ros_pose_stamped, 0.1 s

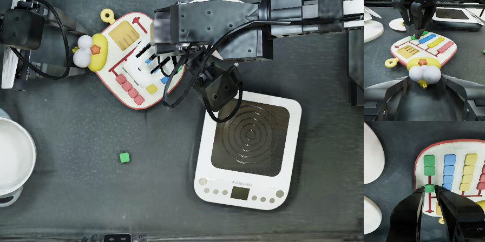R -1 -65 33, 0 6 -100, -66 75 4, 13. L -10 59 18, -14 -88 -46, -99 13 5, 50. Camera -114 -1 884, 0 -11 -99, 0 -99 11
right_pose: {position: {x: -0.0011, y: -0.0647, z: 0.0329}, orientation: {x: -0.352, y: 0.935, z: 0.027, w: 0.012}}
right_gripper: {position: 0.0126}
left_pose: {position: {x: -0.0100, y: 0.0589, z: 0.0179}, orientation: {x: 0.571, y: -0.634, z: 0.329, w: 0.405}}
left_gripper: {position: 0.0500}

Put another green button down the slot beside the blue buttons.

right_pose: {position: {x: -0.0118, y: -0.0728, z: 0.0339}, orientation: {x: -0.355, y: 0.934, z: 0.024, w: 0.012}}
right_gripper: {position: 0.0000}
left_pose: {position: {x: -0.0101, y: 0.0589, z: 0.0179}, orientation: {x: 0.571, y: -0.634, z: 0.329, w: 0.405}}
left_gripper: {position: 0.0143}
